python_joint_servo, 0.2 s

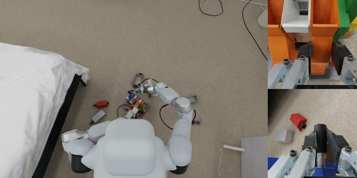R joints -5 70 -74 37 93 -14 -51, 509 28 126, 4 88 -48, 55 -42 -72, 19. L joints 43 -60 44 -94 -44 22 -29, 355 -47 87, 54 -42 -73, -61 -79 1, 28. Camera 43 -14 1495, 34 0 -94, 1 -100 0
right.servo_j([-0.089, 1.224, -1.293, 0.645, 1.625, -0.246, -0.895])
right.gripper.move(0.019)
left.servo_j([0.756, -1.047, 0.772, -1.648, -0.775, 0.375, -0.510])
left.gripper.move(0.028)

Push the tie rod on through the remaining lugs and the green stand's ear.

right.servo_j([-0.085, 1.215, -1.294, 0.664, 1.631, -0.263, -0.872])
right.gripper.move(0.006)
left.gripper.move(0.015)
